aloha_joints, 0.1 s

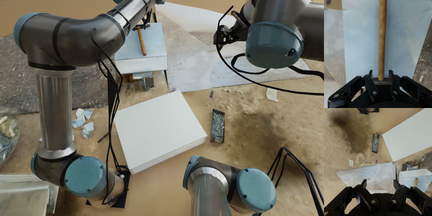R joints 75 -126 111 -104 -84 -12, 373 -191 433, 49 -2 -87, 2 100 -1, 87. L joints 75 -54 56 -102 -84 -31, 800 213 258, 20 7 -98, -28 96 1, 57. Camera -111 -8 766, 58 7 -81, 8 -100 -3
[1.309, -0.948, 0.985, -1.783, -1.460, -0.537, 0.66, 1.314, -2.196, 1.938, -1.810, -1.471, -0.211, 1.00]

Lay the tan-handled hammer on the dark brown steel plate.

[1.309, -0.952, 1.003, -1.800, -1.460, -0.535, 0.66, 1.314, -2.196, 1.938, -1.810, -1.471, -0.211, 1.00]
